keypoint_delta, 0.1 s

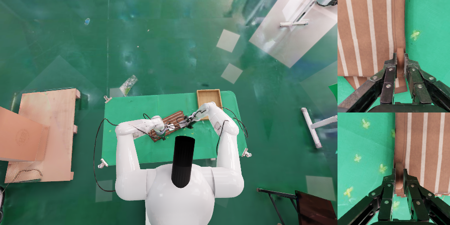R 151 1404 402, -28 96 -1, -44 -12 89, 12. L -35 1409 311, 6 100 4, 42 1 -91, 12. Camera 1437, 1 94 35, 100 -1 0

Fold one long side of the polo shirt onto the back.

R500495502495499511505502490 L498495502494500510504500489
